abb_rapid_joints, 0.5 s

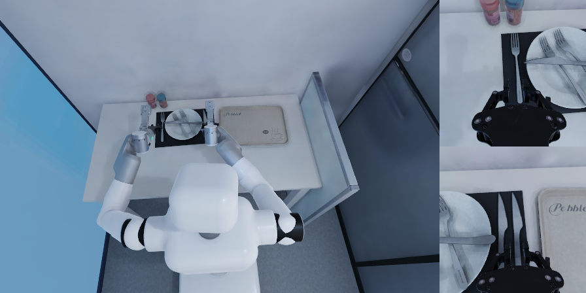R joints 41 -4 -41 -68 58 43 -54, 616 9 56, 71 3 -70, 4 -100 -1, 21. L joints -26 39 19 -101 -70 56 38, 568 296 120, 74 0 -67, 0 -100 0, 21. Camera -121 -30 1165, 47 -1 -88, -3 -100 -1
T_ROB_R: MoveAbsJ [41.5,-4.3,-40.6,-67.6,58.1,43.2,-54.4], vmax, fine, tool0;
T_ROB_R: g_MoveTo 21.0;
T_ROB_L: MoveAbsJ [-25.8,38.8,19.5,-101.3,-70.1,56.3,37.9], vmax, fine, tool0;
T_ROB_L: g_MoveTo 21.4;

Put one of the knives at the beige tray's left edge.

T_ROB_R: MoveAbsJ [42.2,-2.2,-46.7,-62.9,60.8,36.7,-51.7], vmax, fine, tool0;
T_ROB_R: g_MoveTo 20.5;
T_ROB_L: g_MoveTo 20.7;
